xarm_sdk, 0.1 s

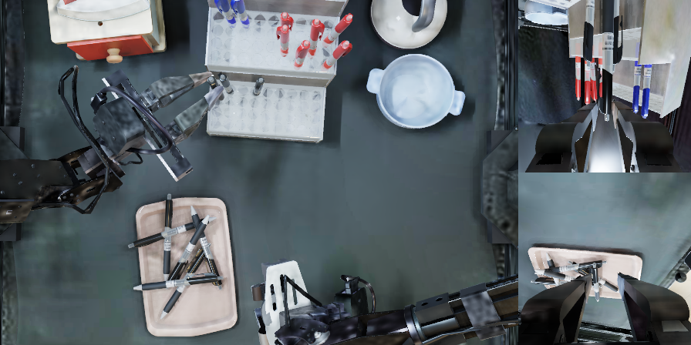R -169 -7 102, 5 34 -94, -99 -13 -10, 26. L 126 60 206, 59 -80 -10, 81 59 -2, 13. Camera 1 1 852, 2 -1 -100, 1 -100 1
right.set_servo_cartesian([-169.5, -6.9, 102.2, -173.6, 19.0, -80.2])
right.set_gripper_position(368)
left.set_servo_cartesian([126.3, 59.9, 206.1, -166.0, 84.1, 140.1])
left.set_gripper_position(176)

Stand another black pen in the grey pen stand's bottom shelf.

right.set_servo_cartesian([-157.4, 32.6, 91.8, -176.3, 19.8, -81.5])
right.set_gripper_position(380)
left.set_servo_cartesian([125.4, 62.8, 199.3, -174.8, 83.6, 131.2])
left.set_gripper_position(0)
